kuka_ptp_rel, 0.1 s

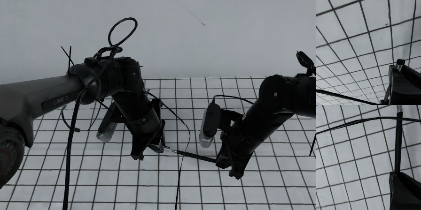R joints 26 106 -64 21 45 -62, 304 -90 57, 2 29 -96, 96 -28 -7, 7. L joints -28 115 -83 -20 56 -89, 343 47 63, -3 -29 -96, 95 -30 6, 10. Camera 15 37 570, 66 2 -75, -1 -100 -3

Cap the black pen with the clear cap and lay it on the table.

R: GRIP(0.0)
L: PTP_REL {A1 -0.32, A2 0.04, A3 -0.18, A4 0.04, A5 0.04, A6 -0.32}
L: GRIP(0.0)
